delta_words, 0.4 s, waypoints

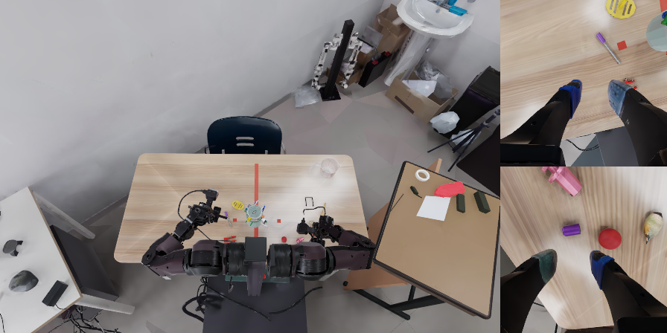R 303 1288 381, -2 100 1, 22 -1 98, 32. L -160 1152 460, 12 91 40, 96 0 -30, 26. Camera 1337, 0 86 51, 100 0 0

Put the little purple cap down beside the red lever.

R left 5 down 36 near 3 tipnear 1 cw 1 open 1 L tipaway 0 open 1
